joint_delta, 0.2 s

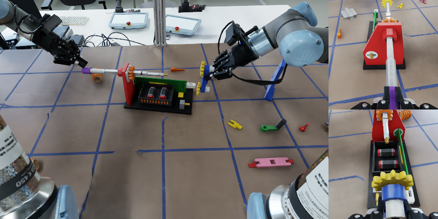R joints 76 -83 119 -124 -45 -95, 523 -172 171, 13 70 -71, 98 -18 0, 28. L joints -67 -117 -85 -99 52 -224, 607 305 178, -13 -73 -67, -98 19 -1, 11. Camera -16 -11 612, 65 0 -76, -2 -100 -2

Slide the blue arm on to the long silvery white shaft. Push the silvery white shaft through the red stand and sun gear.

R500500500500500500472 L532462529486519532489
